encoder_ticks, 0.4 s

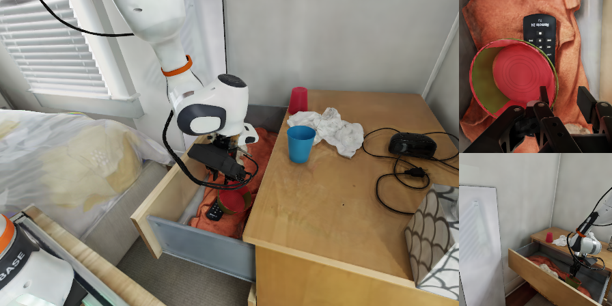R joints -15 38 6 -129 28 162 -42, 485 -67 -89, -2 22 -98, -6 97 22, 38. Camera 59 -421 423, 65 47 -59, 53 -85 -9
1872,2482,2111,585,2363,3887,1568,38

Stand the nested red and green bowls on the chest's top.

1924,2576,2097,622,2377,3980,1610,38
